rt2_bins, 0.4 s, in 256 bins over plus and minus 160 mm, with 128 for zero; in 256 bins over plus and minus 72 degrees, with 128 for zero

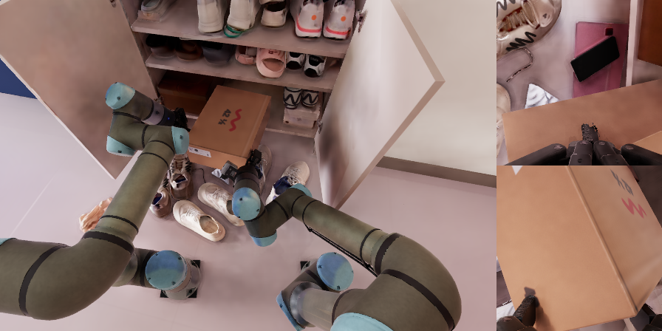R 371 15 273, 83 0 -56, 47 -54 70, 88. L 485 242 318, 33 -42 -85, 85 -26 46, 0. Camera -139 7 1063, 53 0 -85, 1 -100 0

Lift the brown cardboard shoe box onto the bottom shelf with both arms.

0 146 124 125 128 128 128 0 146 124 125 127 124 127 255
